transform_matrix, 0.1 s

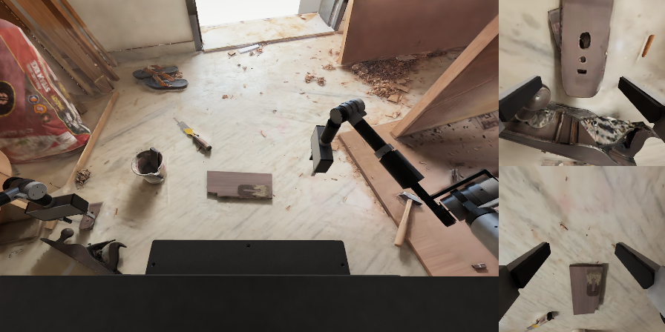R 599 -263 193, 0 0 -100, -100 6 0, 69. L 410 690 73, -4 -2 -100, 21 -98 1, 82. Base. Camera 147 1 954, 51 -1 -86, 0 -100 1
right matrix: -0.056 -0.998 0.004 0.599 -0.998 0.056 -0.001 -0.263 0.001 -0.004 -1.000 0.193; gripper: 0.069
left matrix: 0.976 0.214 -0.044 0.410 0.214 -0.977 -0.017 0.690 -0.047 0.007 -0.999 0.073; gripper: 0.082
base: 0.000 0.000 0.000

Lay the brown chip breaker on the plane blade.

right matrix: -0.057 -0.998 0.003 0.599 -0.998 0.057 -0.002 -0.263 0.002 -0.003 -1.000 0.193; gripper: 0.067
left matrix: 0.978 0.202 -0.046 0.412 0.202 -0.979 -0.008 0.697 -0.047 -0.002 -0.999 0.068
